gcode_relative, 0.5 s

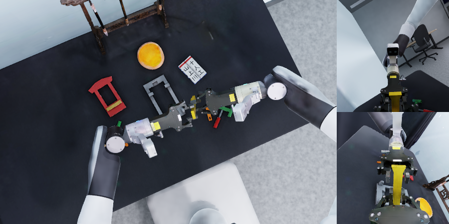R 448 -74 140, 13 97 -22, 87 0 49, 18. L 430 -49 171, -1 -100 1, -87 0 -49, 32. Camera 332 64 1274, 11 -4 -99, -34 -94 0

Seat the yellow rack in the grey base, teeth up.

T1 G91 G1 X0.0 Y0.0 Z0.0 A0.0 B0.0 C0.0 S0.0
T2 G91 G1 X0.3 Y-0.1 Z-0.5 A-0.1 B-0.4 C-0.3 S0.0
